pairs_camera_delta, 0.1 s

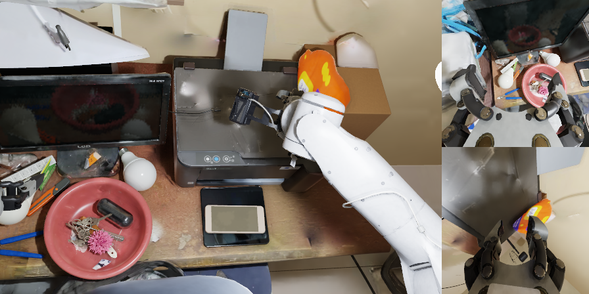R 138 -80 930, -7 -19 98, 30 -94 -16, 46. L -379 41 740, -4 -48 88, 98 14 12, 121. Camera 1037, 16 -44 -88

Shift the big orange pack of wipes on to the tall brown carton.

R: position x=+6 y=-26 z=+13 rotation rx=+2.0 ry=+2.7 rz=+1.3 grip=-1
